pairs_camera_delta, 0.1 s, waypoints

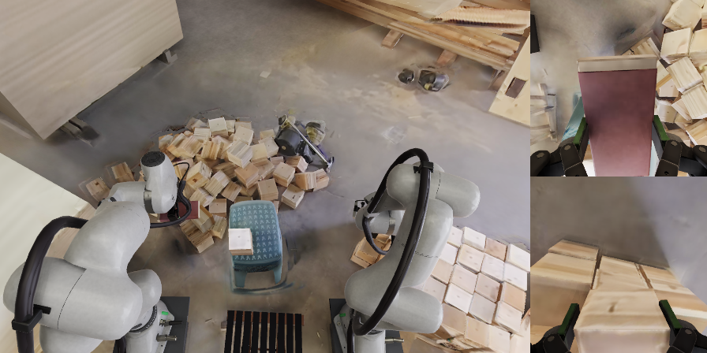R 498 236 1468, 3 51 86, 26 -83 49, 90. L -333 132 1194, -2 54 84, -11 -84 54, 71. Camera 1244, 2 -54 -84

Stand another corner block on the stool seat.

R: position x=+13 y=+3 z=-9 rotation rx=-0.2 ry=-0.1 rz=-0.8 grip=+1 | L: position x=-1 y=+0 z=+1 rotation rx=+0.1 ry=+0.0 rz=-0.4 grip=-41
